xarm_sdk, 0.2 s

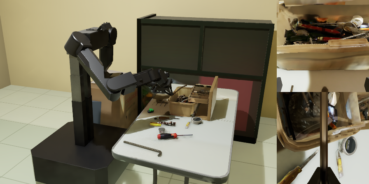R 534 -7 163, 49 33 -81, 87 -18 46, 9. L 437 230 98, 92 -1 -38, -1 -100 0, 99. Camera 936 -1734 818, -32 88 -34, 94 34 0
right.set_servo_cartesian([533.9, -6.5, 163.4, 150.6, -22.0, 90.5])
right.set_gripper_position(74)
left.set_servo_cartesian([437.0, 230.2, 98.5, -179.4, -67.4, -1.2])
left.set_gripper_position(844)

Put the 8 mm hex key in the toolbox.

right.set_servo_cartesian([550.0, 24.1, 149.8, 151.3, -19.5, 93.7])
right.set_gripper_position(0)
left.set_servo_cartesian([436.0, 231.2, 96.5, -179.4, -67.4, -1.2])
left.set_gripper_position(842)
